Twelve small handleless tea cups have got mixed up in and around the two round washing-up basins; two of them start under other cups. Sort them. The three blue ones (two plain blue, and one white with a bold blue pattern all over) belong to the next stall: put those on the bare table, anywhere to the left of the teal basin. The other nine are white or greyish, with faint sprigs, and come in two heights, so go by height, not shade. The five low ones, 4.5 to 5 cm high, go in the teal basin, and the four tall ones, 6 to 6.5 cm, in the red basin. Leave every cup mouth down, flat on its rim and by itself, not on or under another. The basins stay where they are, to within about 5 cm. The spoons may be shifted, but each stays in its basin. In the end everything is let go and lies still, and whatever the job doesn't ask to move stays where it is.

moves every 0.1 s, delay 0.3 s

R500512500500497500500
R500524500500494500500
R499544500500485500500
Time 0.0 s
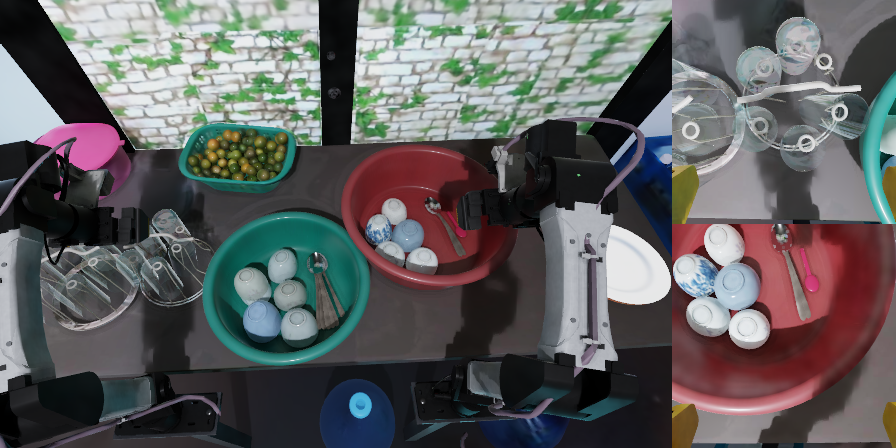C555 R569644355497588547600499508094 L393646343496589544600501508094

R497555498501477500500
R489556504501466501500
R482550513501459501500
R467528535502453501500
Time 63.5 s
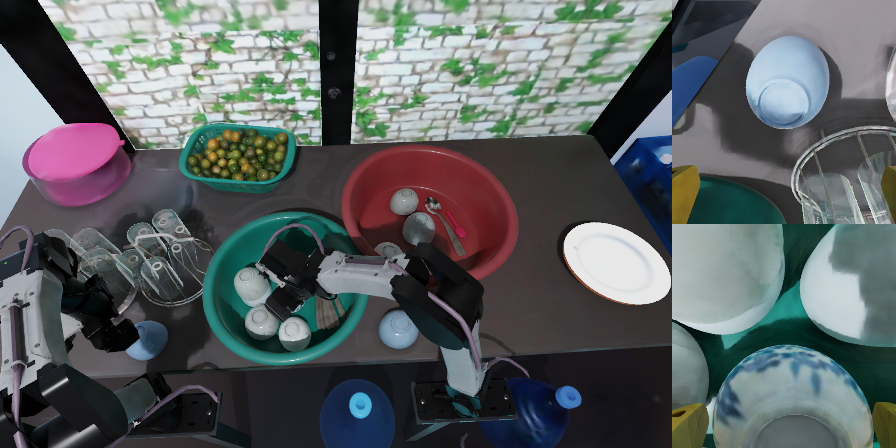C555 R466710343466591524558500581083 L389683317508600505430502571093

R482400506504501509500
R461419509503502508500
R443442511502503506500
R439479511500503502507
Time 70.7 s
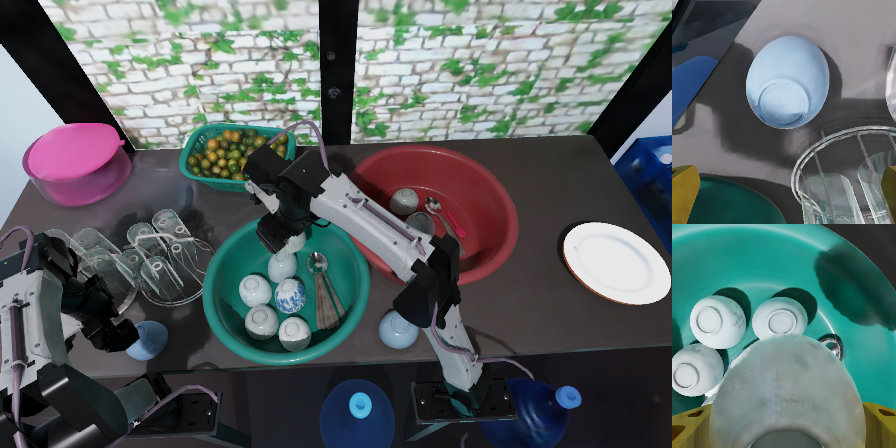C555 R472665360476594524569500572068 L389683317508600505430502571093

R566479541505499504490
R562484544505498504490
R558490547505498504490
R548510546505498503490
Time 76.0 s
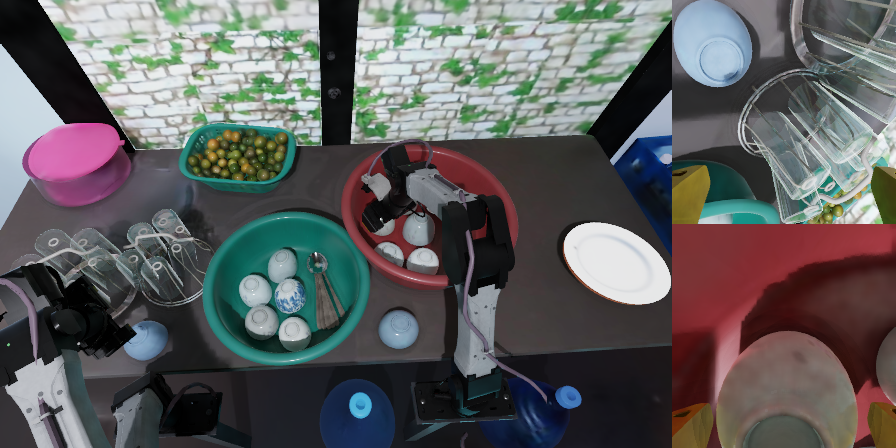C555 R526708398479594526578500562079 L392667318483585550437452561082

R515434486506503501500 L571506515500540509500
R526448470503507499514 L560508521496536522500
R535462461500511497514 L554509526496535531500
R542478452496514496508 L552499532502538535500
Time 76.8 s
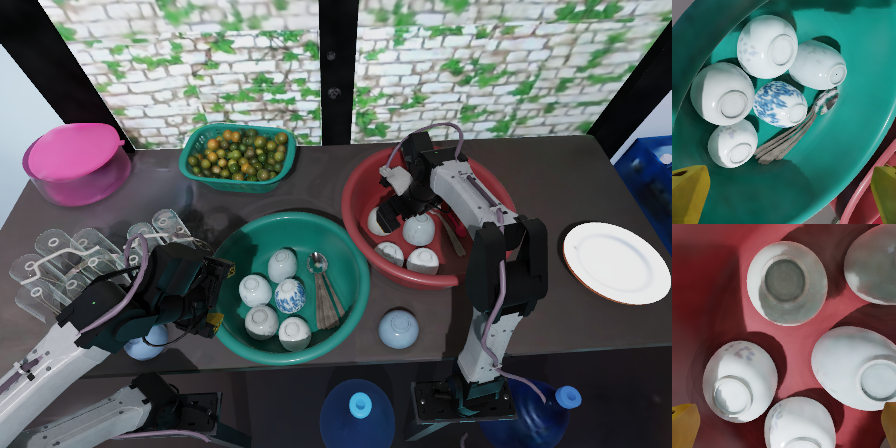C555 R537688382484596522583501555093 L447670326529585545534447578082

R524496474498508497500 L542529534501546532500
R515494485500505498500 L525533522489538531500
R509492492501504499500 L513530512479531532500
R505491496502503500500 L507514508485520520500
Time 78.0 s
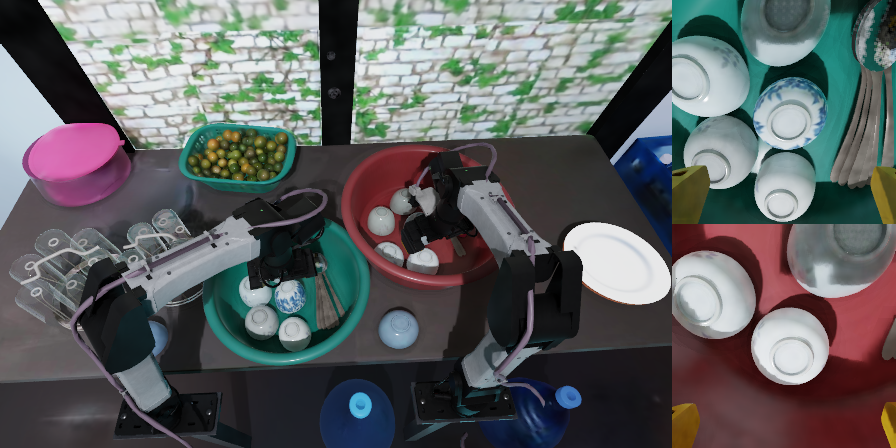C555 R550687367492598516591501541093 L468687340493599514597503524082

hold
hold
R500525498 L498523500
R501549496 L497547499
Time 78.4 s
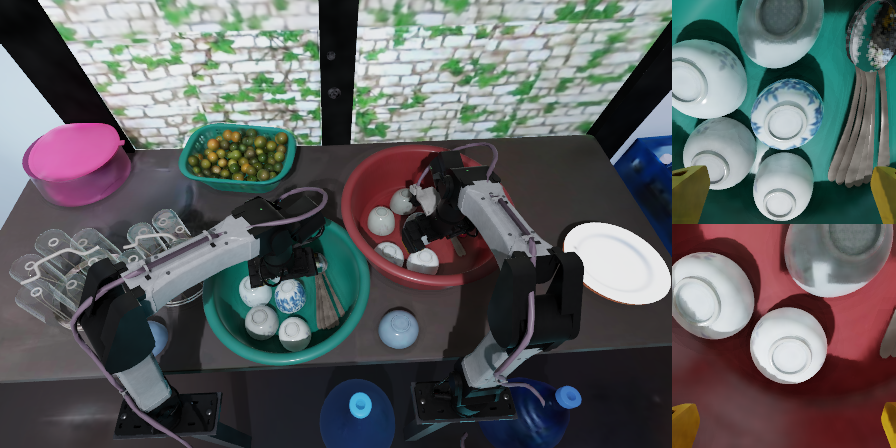C555 R550687367492598517592500540093 L468686340494599514597503523082

R501559495 L492563494498500502500
R501556496 L489563490496500504500
R501546500 L492552493496500504500
R501539500496500499500 L492545493496500504500
R501524500497499499500 L493531493497500504500
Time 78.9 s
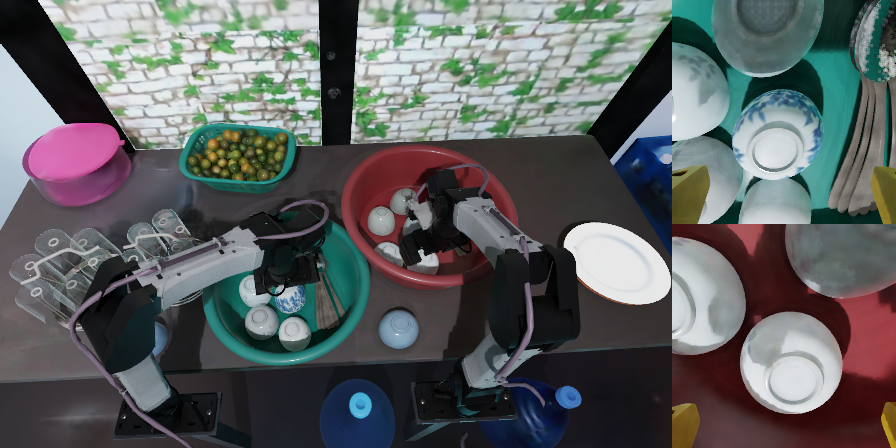C555 R550700366492598519592500540093 L469698341497598517597499523082

R500513502 L492520493497500503500
R500508502 L493514494497500503500
R500507503 L493513494498500503500
R500507502 L493513494498500503500
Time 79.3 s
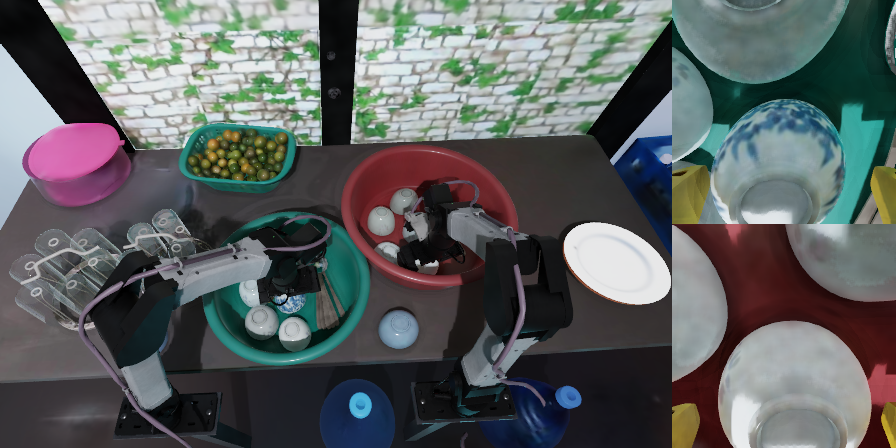C555 R551710366493598517592500540093 L469708341496599516597501522082

R500507502 L493513494498500503500
R500506501 L494510495498499502500
R500503501 L497506497
L499503499
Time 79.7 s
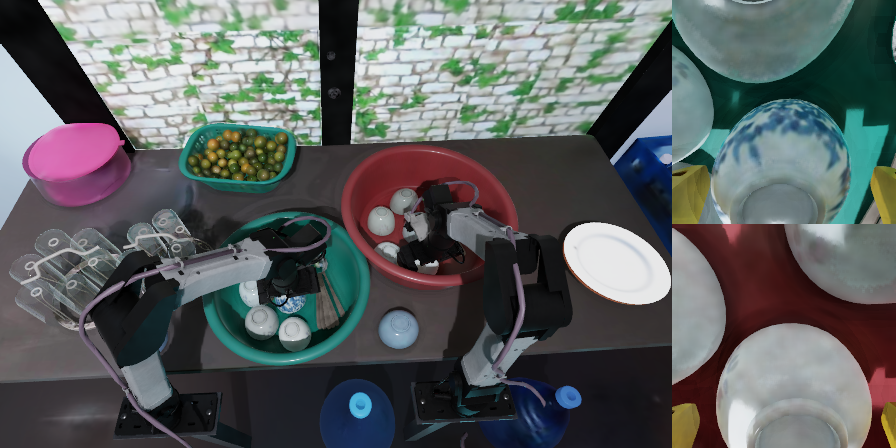C555 R551711366493598517592500540093 L468709341495599515597502522082

hold
hold
hold
hold
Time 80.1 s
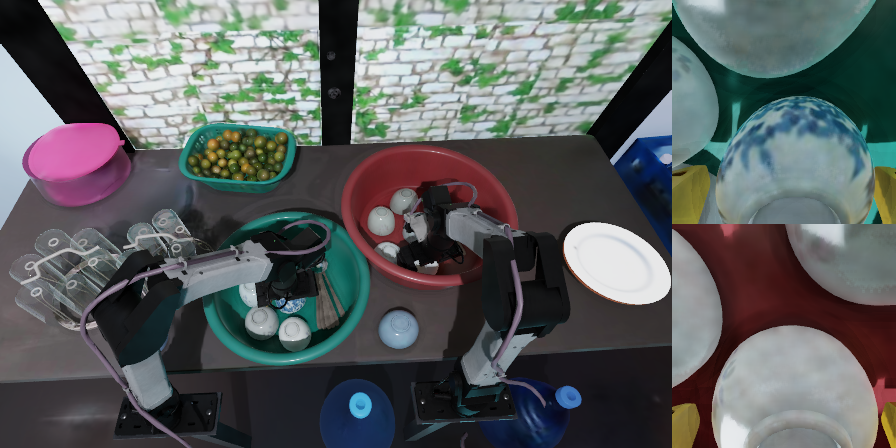C555 R551712366493599516592500540093 L467711340494599514597503522082

hold
R500500501500500501460 L500500500500500500460
R500500501500501501460 L500500500500500500460
R499500500500500501460 L499500500500500500460
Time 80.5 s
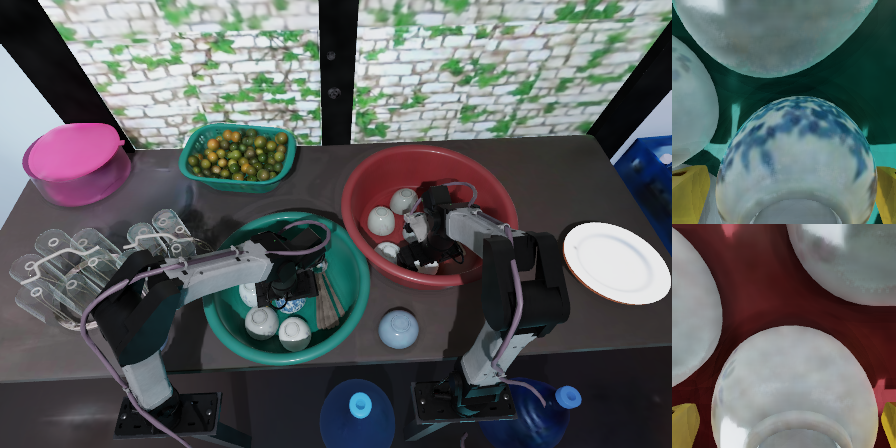C555 R551712366493599516591500541093 L467711340493599514597503522082

R499500500500500501460 L499500500500500500460
R499500500500500501460 L500500499500500500460
hold
hold
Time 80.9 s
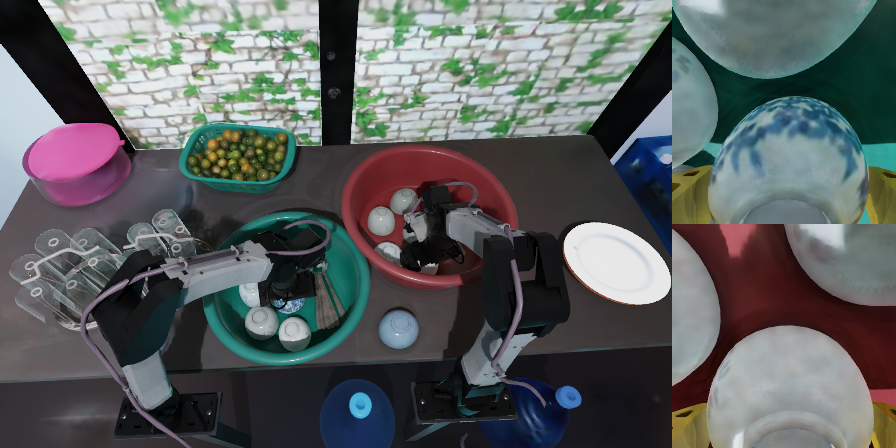C555 R551712366493599516591500541077 L467711340494599514597503522071

L504480504502500498490
L509460509505500495490
R498482507504500501490 L510443510506500494490
R497465514508500501490 L512429512507500492490
R497453514508500501490 L509414511508501492490
R497444514509500501490 L505406511509502493490
R498435510508500501490 L497400512511504492490
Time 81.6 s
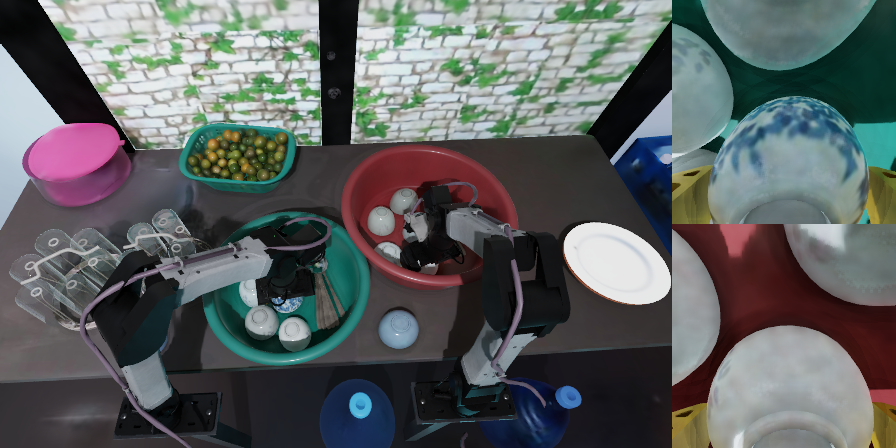C555 R551712366493598516591500541077 L466708339491599512597506522071

R498430507508500501490 L490397514512506492490
R498422506508499501490 L477399517516508492490
R498416505509499501490 L468403520519510493490
R487419502508496501490 L451416522519512496490
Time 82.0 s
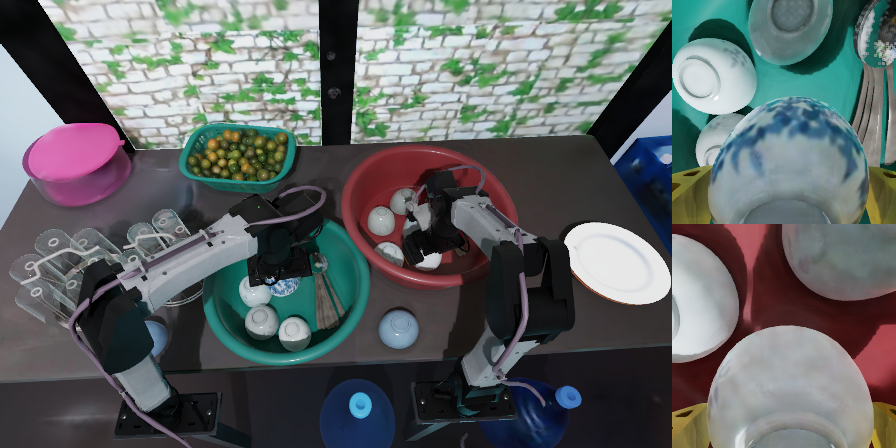C555 R551699367493599515591501541077 L466681340493599514598504521071

R476425498508493501490 L440426525518513499490
R455442491507489502490 L429445528515515504490
R440457487506488502490 L426460528512517508490
R432474482503488501490 L425477530507519510490
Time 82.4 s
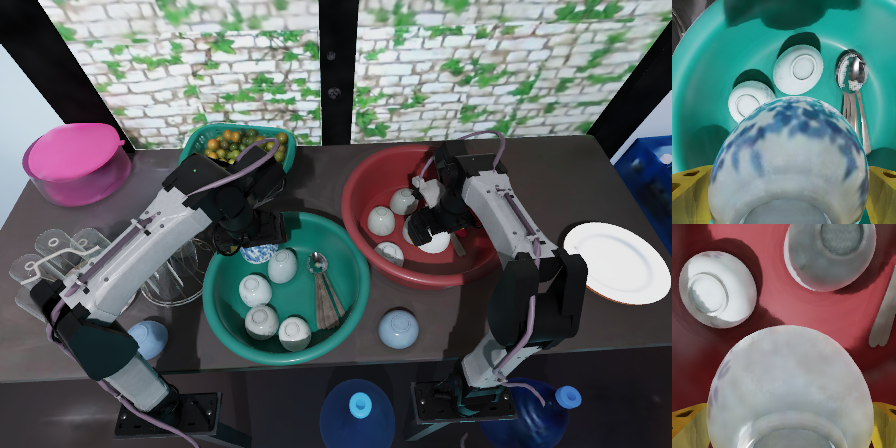C555 R551680367493599515591501541077 L457659345499597525598497517071

R431485482501490500490 L427486532503521510490
R432493482500491500490 L429487534502522508490
R434495481500491499490 L432489536502524507490
R434492481501490499490 L432489535504524506490
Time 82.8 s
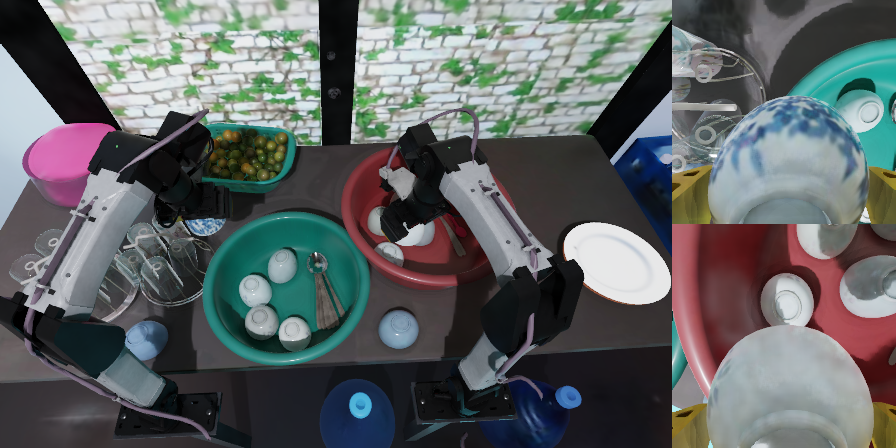C555 R530666362487598517582500558077 L427650357492595532599505510071

R434490481503490500490 L432486534507524506490
R434492481503490500490 L432483535512524507490
R435493480503490500490 L432482536515523509490
R436501481503490500490 L433485534514522510490
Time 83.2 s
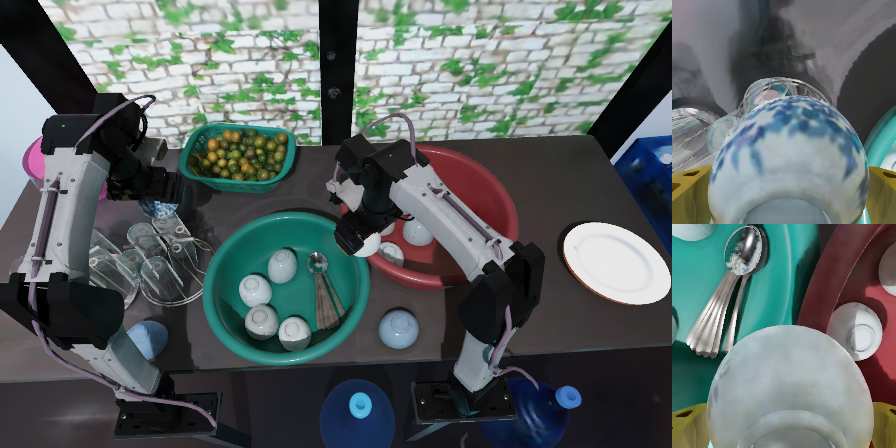C555 R509667357485598512573502569077 L402651368488595530599512500071

R437508482503490500490 L433487534513521510490
R448530482501490498490 L438504533510520509490
R458548483501490497490 L442519532507519508490
R474558486500492496490 L461546522500518503490
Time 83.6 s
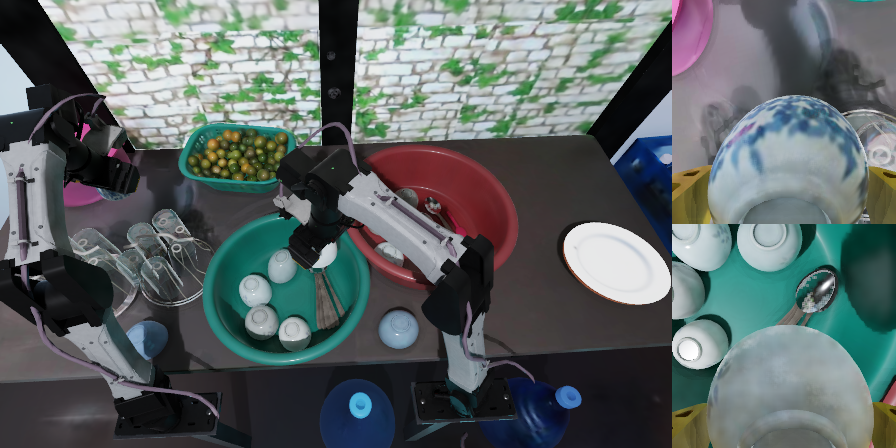C555 R483668350483598510559502581077 L372651381485590541596523486071

R486562487500492495490 L476565515495517498490
R495553491500493495490 L493563507489514493490
R500541492501493496490 L501553504485512489490
R501522493501495497490 L503525505491509492490
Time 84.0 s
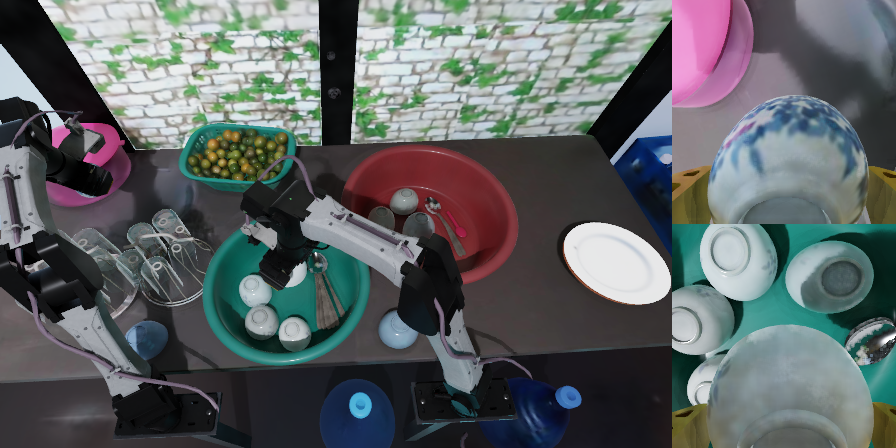C555 R468684346482598508550502586077 L351664390483588544592530476071

R501509494501496498490 L500496511503506497490
R500501495502497498490 L500477510509504500490
R499500495502498499490 L501473509509503500490
R500499495 L501473508509503500490
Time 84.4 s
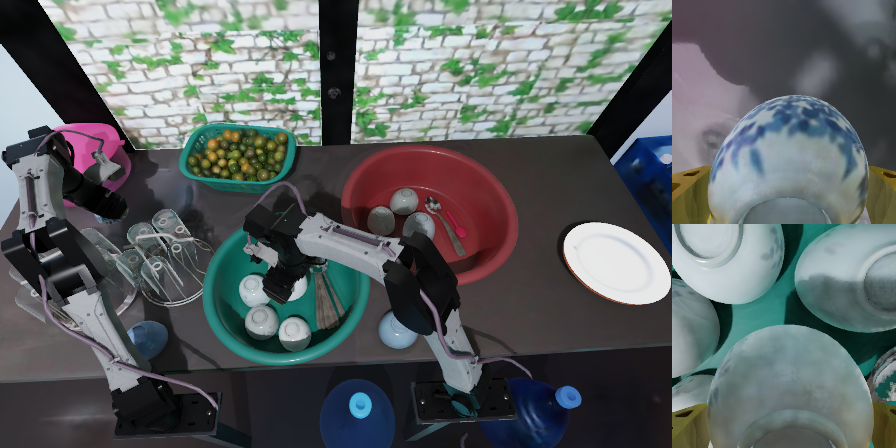C555 R468697345484598506547502588077 L350686388495597525592514463071

R500499495 L501474508509503500490
R500498496 L501481505507502499490
R500497498 L501485502505501500490
R501497500 L501487501504501500490
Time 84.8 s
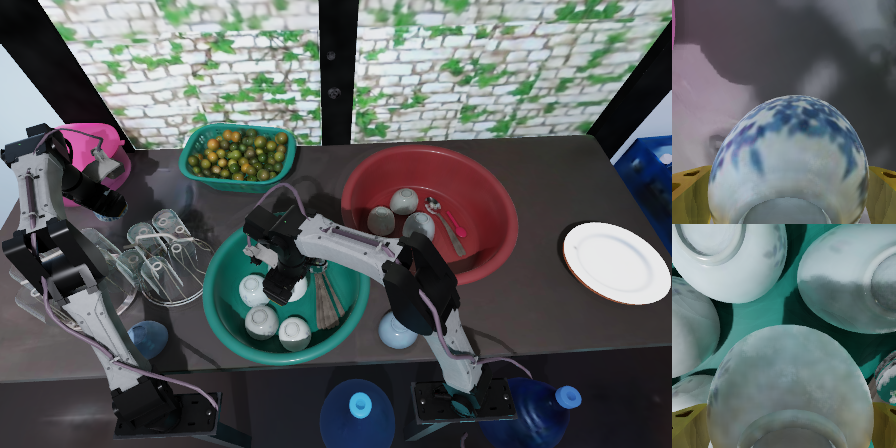C555 R468698345484599506546502589077 L350685390495596527591515462071

R500496501 L501489500
R500496501 L500490500
R500496501 L499492500
R500496500 L499496500
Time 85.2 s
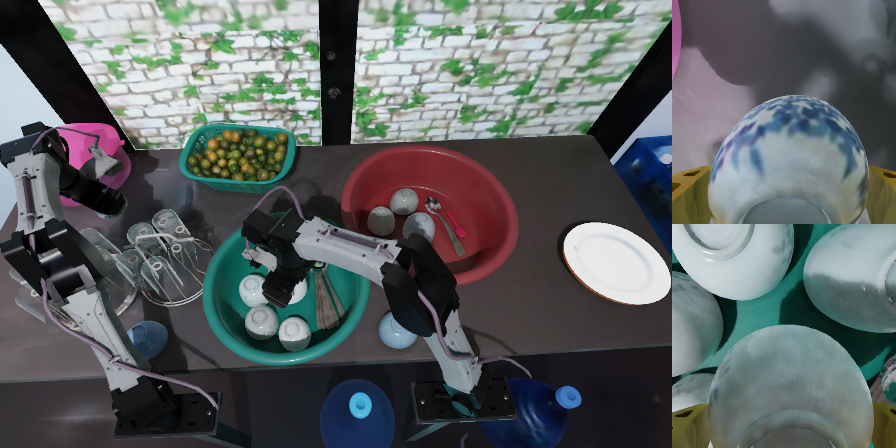C555 R468699343485599507545501589077 L350683391498595530591514461071

R500496500
R500496500
R500496500
R501507499 L501525498495499498490
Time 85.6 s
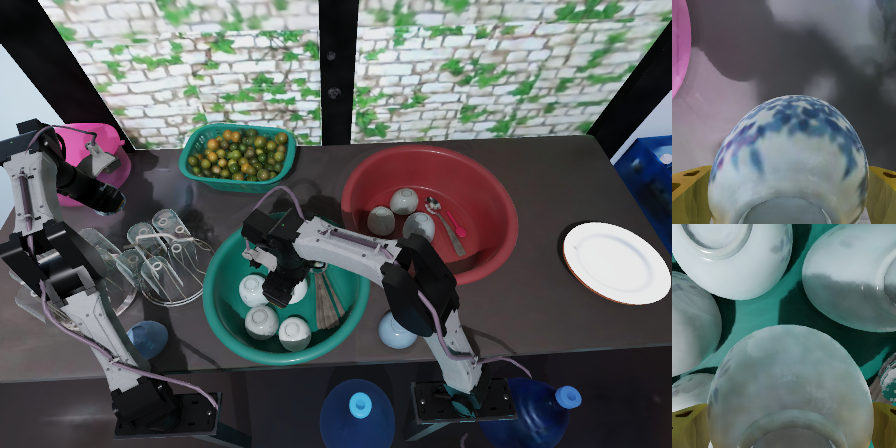C555 R468699343485599507545500589077 L350680391497595532591516461071

R502518499 L502549496491499496490
R503525498 L502568494486499494490
R503527498 L504578492482500492490
R502523499 L502579494483500492490
R501523499 L502582494483500493490
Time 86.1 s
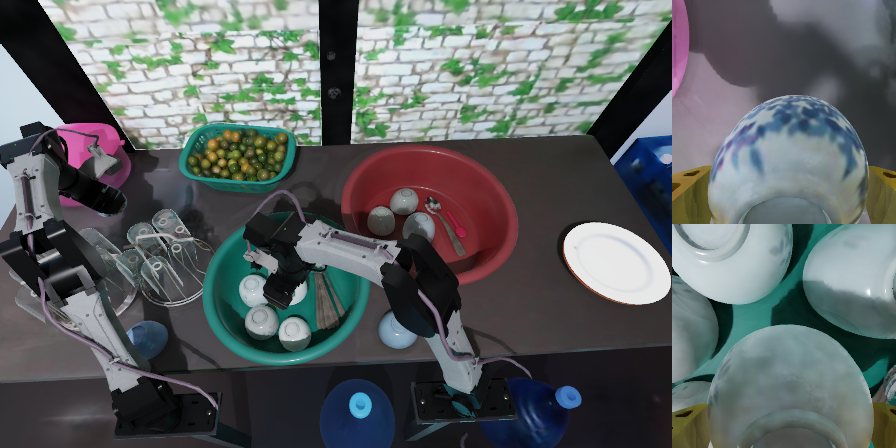C555 R468702343484598508545500589077 L350684392498595532591515461071

R501521500 L502567495487499495490
R500520500 L501555497491500497490
R500517500498500497490 L502543495492500498490
R502517499498500497490 L504540491491500497490
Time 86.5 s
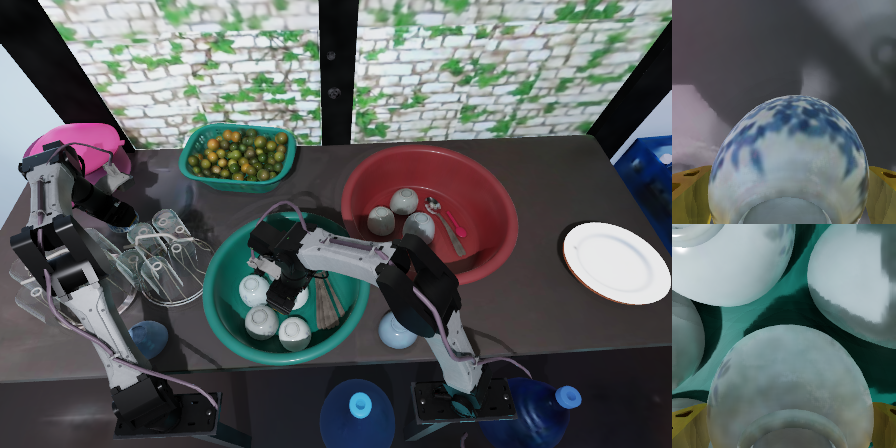C555 R468708343483598509545500589077 L350701391504598521591505460071

R502516499498500496490 L505539490491499497490
R502517499498500496490 L505538490491499497490
R502516499498500496490 L505536490491500497490
R502516499498500496490 L504533491491500497490
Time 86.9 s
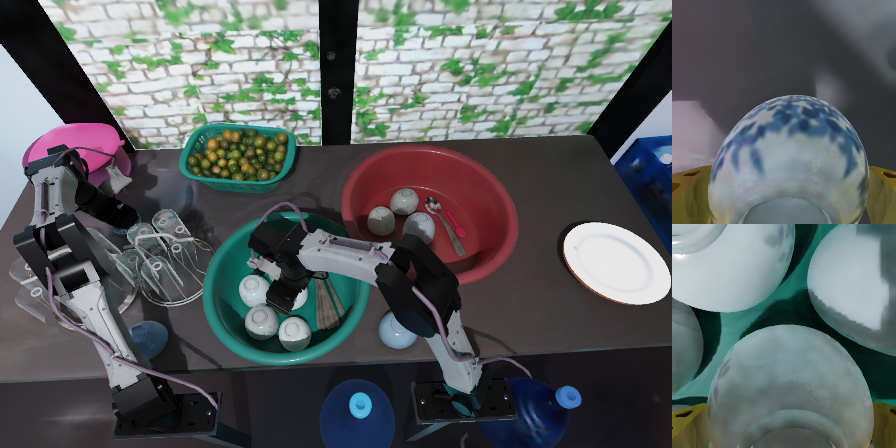C555 R467708344482598509545500589077 L349704392503598522591506460071

R502514499498500497490 L504530492492500498490
R501508500 L503521494494500499490
L502508496
L501504498
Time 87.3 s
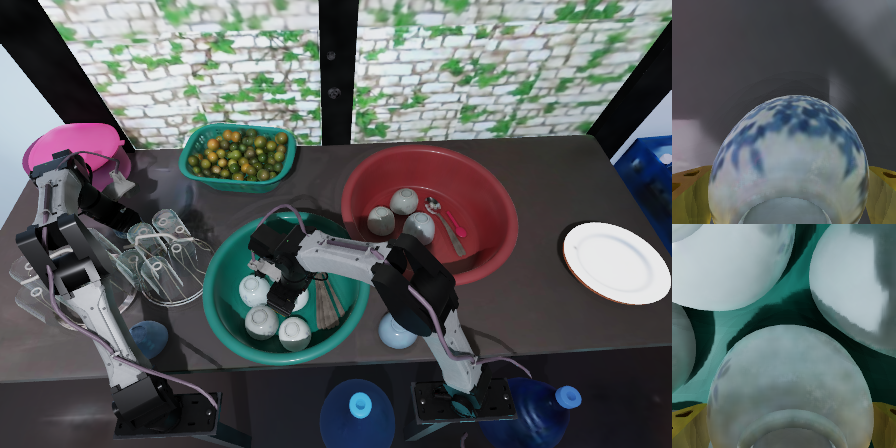C555 R468710343483598508545500589077 L350707392504598519591504460071

L500504498
L500504498
L500503498
L501503498
L501503498
L501503498
L501503498
L501503498
L500503498
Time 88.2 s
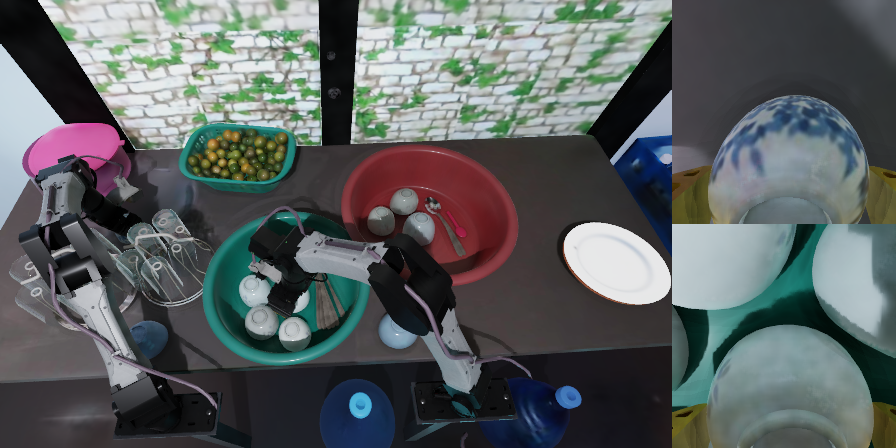C555 R468712343485599507545500589077 L350712390505599515591501459071

R499500501500500500514 L501503498499499499518
R499500500500500500508 L500503498499499499518
R499500500500500500506 L500503499499499499515
L500496503
R499498501 L500492505
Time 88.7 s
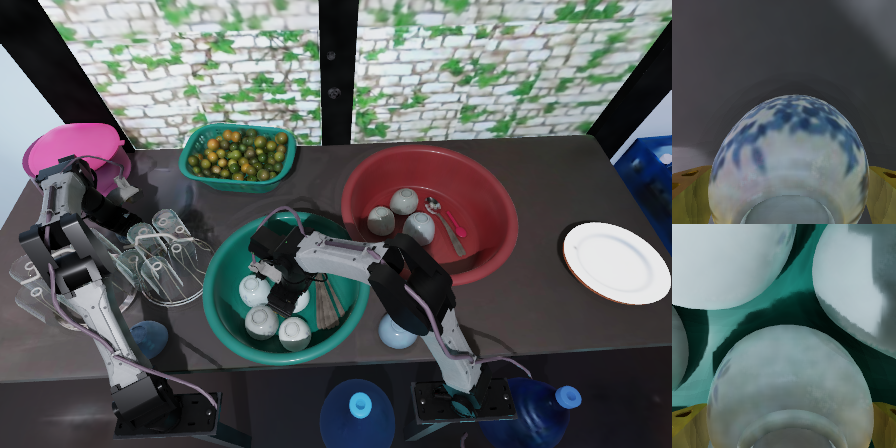C555 R468713343485599507545500590082 L350713389505599514591501460080

R499498501 L500492505
L499492505503500500500
R495479503502500503500 L499492505503500500500
R490460506504500506500 L499492505503500500500
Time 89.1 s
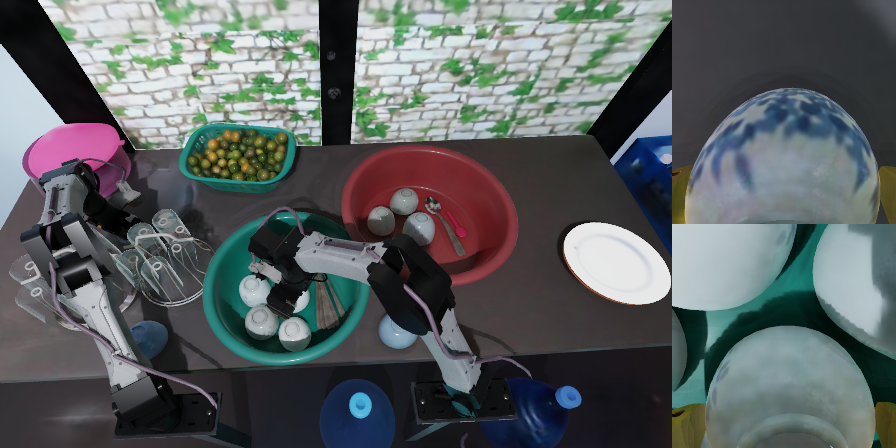C555 R468713343485599507545500590085 L350714388505599512592500460088

R491447506504500507500 L499489507
R495440503503500506500 L498487508
R497427505504502507500 L498469507505501502500
R495416510506504510500 L499457505507501503500
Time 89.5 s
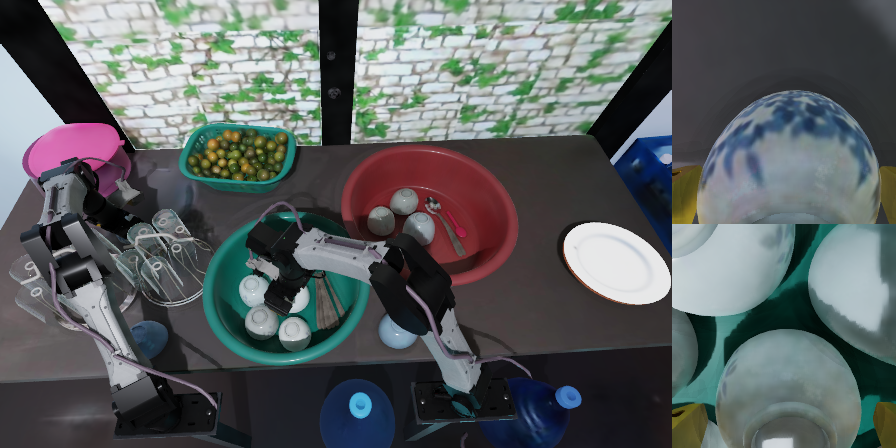C555 R467708344484598508545500590085 L350713389505599513592501460088

R486433530507510513500 L502449499509500504500
R481456547508515514500 L503438498512500505500
R485484550505517510506 L504434497513501506500
R491511544501515504506 L503440499513501506500
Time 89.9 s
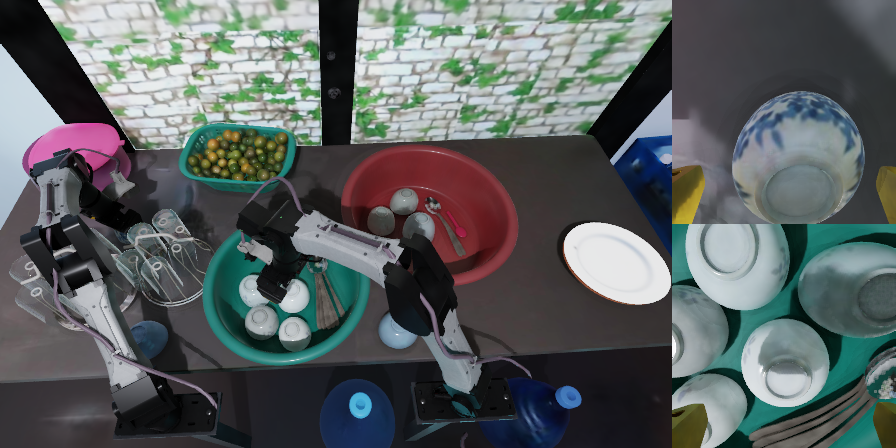C555 R465690346481598510545500589085 L349706391504599516592503460088

R495518525498509500500 L503464498508501503500
R498509512499506500500 L503484496503501501500
R499497504500504502500 L503496497
R500494502501503502500 L503497497
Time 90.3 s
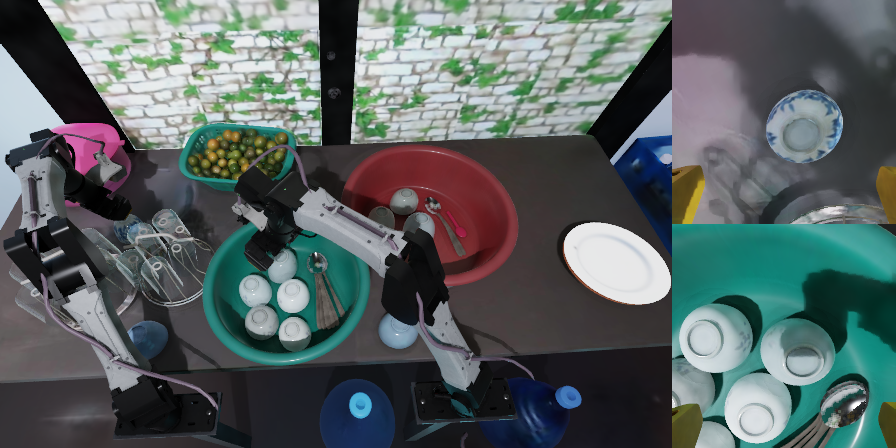C555 R459682360472594519555499583090 L349689391498596527591513461088

R501495502500503502500 L503497496
R501495502500503502500 L503497496
R501495502 L503495498
R501495502 L501491500
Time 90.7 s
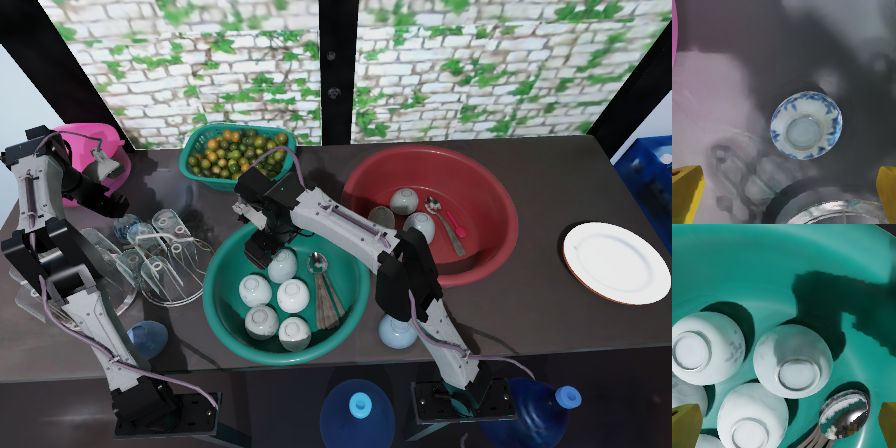C555 R459685362473594519557500582090 L349686391497596529591515461088

R501495501 L500491500
R501495500 L500495500
R500496500
R500496499 L501503500
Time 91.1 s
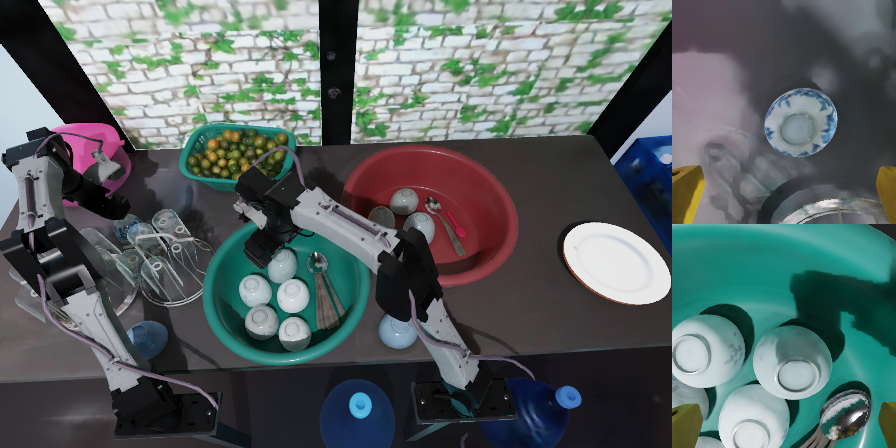C555 R459685363473594519559501581090 L350687391498596528591514461088

R501496500 L500503500
R501496500 L500503500
R501496500 L500502500
R501497499 L500503500
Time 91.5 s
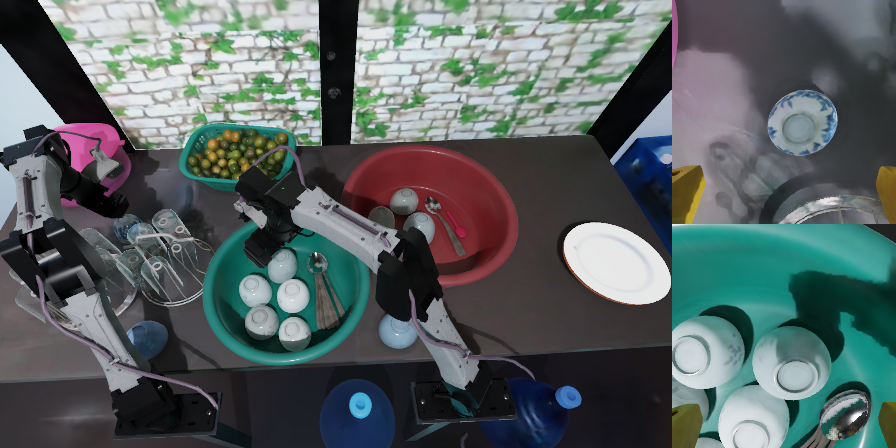C555 R459685363473594519560501580090 L350685391497595530591515461088

R501498499 L500502500
L500502500
R500502499 L500502500
R500503499 L500502500
R501503499 L500502500
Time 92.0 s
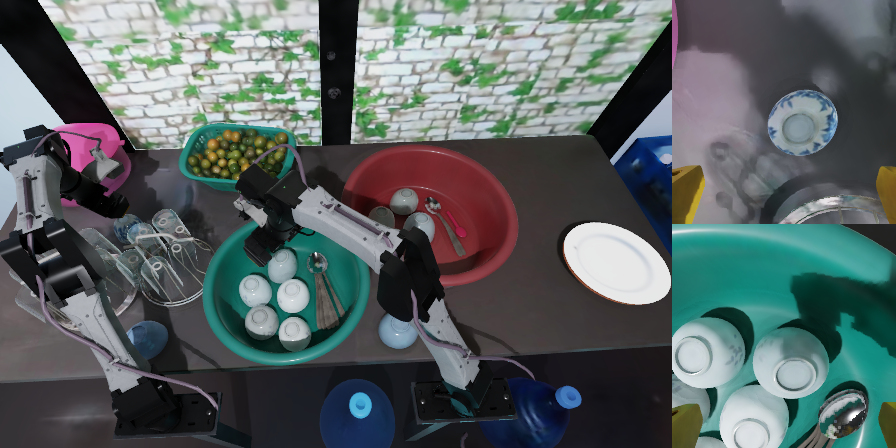C555 R459684363472594520560501580090 L350685391497595530591515461088

R500503499 L499502500
R500503499 L499502500
R500502499
R500502499
R500502499
R502526499
R503550498
R506562496499500497500
R508559496498500496500
R504542499
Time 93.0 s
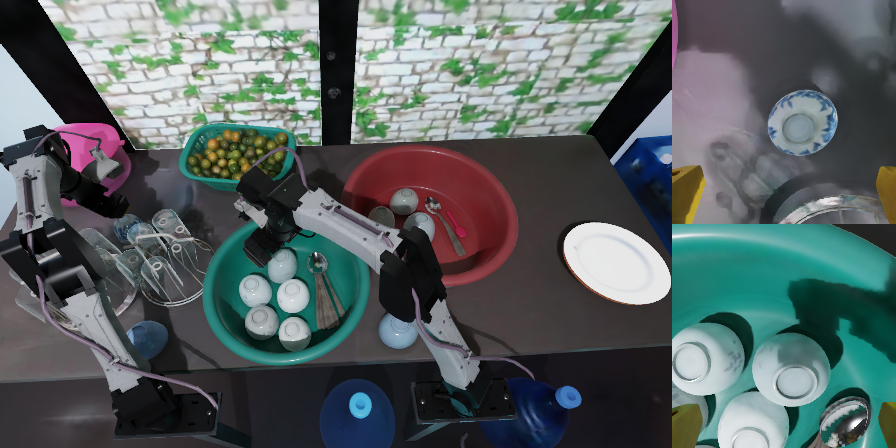C555 R458688364470593521560501580090 L350685391497595530591515461088

R501533501
R501523501
R502519500
R503518500498500497500
